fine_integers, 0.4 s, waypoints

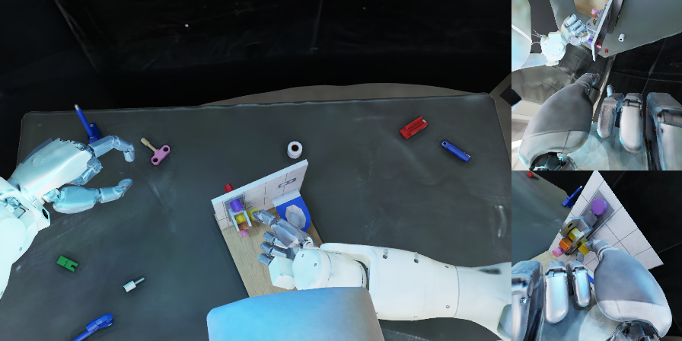R 395 37 142, 63 77 -7, 9 3 100, 13, tips -38 -86 194, -36 -105 194, -20 -77 98, -1 -80 91, 17 -86 81. L 437 244 334, 10 -72 -69, 97 -9 23, 28, tips -46 80 196, -44 115 196, -20 75 101, 1 78 94, 18 84 83. Camera 176 51 1037, 33 -2 -94, -6 -100 0
39513,3731,14212,7341,18980,17940,1336,-3825,-8553,19425,-3641,-10525,19446,-2033,-7703,9804,-64,-8006,9127,1690,-8629,8093,43700,24447,33409,18458,15334,-5469,2819,-4599,7955,19570,-4443,11518,19550,-2031,7533,10069,57,7763,9445,1835,8367,8263

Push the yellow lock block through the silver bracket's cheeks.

39300,4271,14203,7349,19002,17963,0,-3827,-8540,19433,-3636,-10512,19438,-2025,-7692,9815,-59,-7999,9134,1689,-8631,8092,43695,24444,33427,18456,15331,-5476,3095,-4564,8024,19545,-4440,11510,19548,-2033,7536,10065,50,7772,9434,1835,8367,8263
